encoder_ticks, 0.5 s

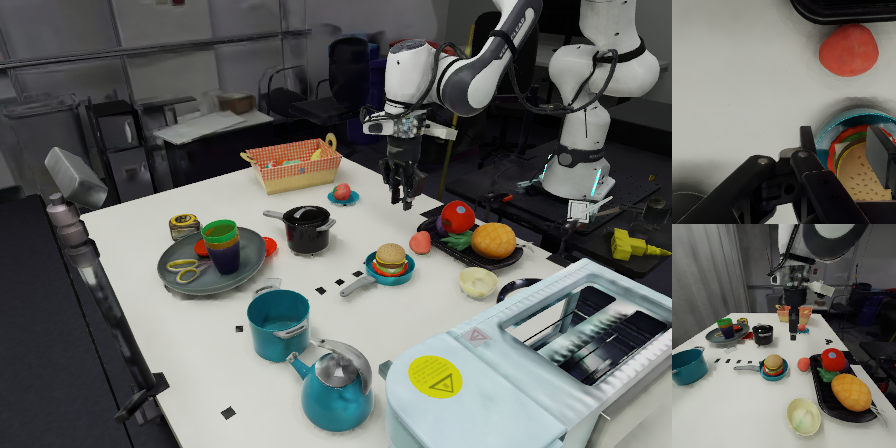R joints 2 20 -13 -119 7 138 -14, 570 -112 139, -2 1 -100, 5 100 1, 38. Camera 1254 546 622, -52 -69 -50, -80 60 -1
2065,2274,1899,694,2133,3617,1889,38

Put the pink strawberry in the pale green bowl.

2104,2218,1895,555,2123,3716,1939,38
